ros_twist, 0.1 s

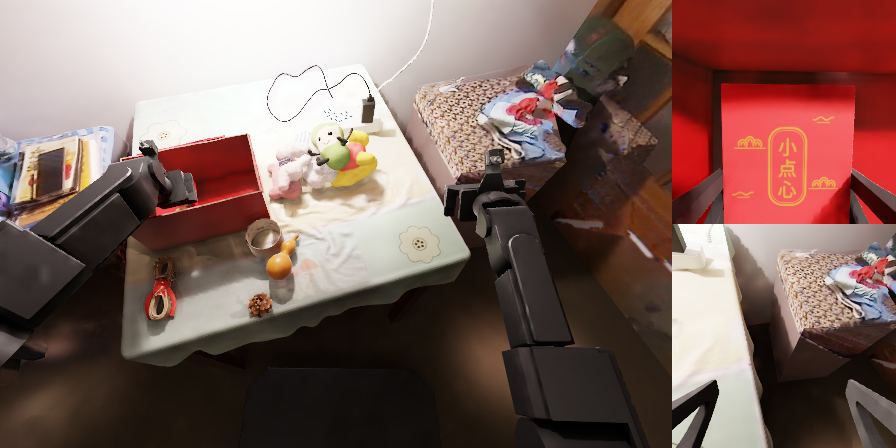R 609 -272 110, 84 -9 -53, -1 -99 16, 99. L 603 391 53, 34 11 -94, 32 -95 0, 76. Base. Camera 217 24 621, 50 0 -86, 1 -100 1

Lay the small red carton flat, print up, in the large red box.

right_twist: {linear: {x: 0.000, y: 0.000, z: 0.000}, angular: {x: 0.00, y: 0.00, z: 0.00}}
right_gripper: {position: 0.099}
left_twist: {linear: {x: 0.001, y: -0.008, z: -0.032}, angular: {x: 0.00, y: -0.02, z: 0.00}}
left_gripper: {position: 0.073}
cmd_vel: {linear: {x: 0.000, y: 0.000}, angular: {z: 0.00}}
